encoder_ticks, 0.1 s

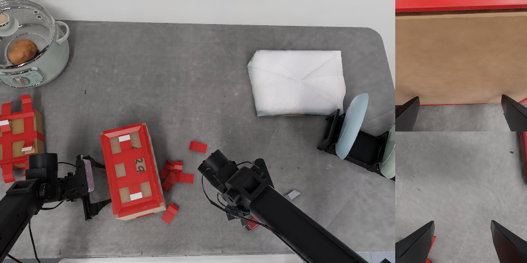R joints 42 93 72 -64 9 114, 244 -122 105, 12 -8 -99, -95 -30 -9, 56. L joints 6 90 41 -29 47 78, 272 197 50, 18 -72 -67, -97 -23 -2, 81. Camera 147 2 880, 32 -5 -95, -2 -100 5
2528,3105,2863,1317,2152,3346,56,2112,3068,2512,1722,2587,2932,81

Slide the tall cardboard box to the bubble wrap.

2526,3080,2828,1310,2191,3328,56,2012,2984,2406,1932,2543,2656,82
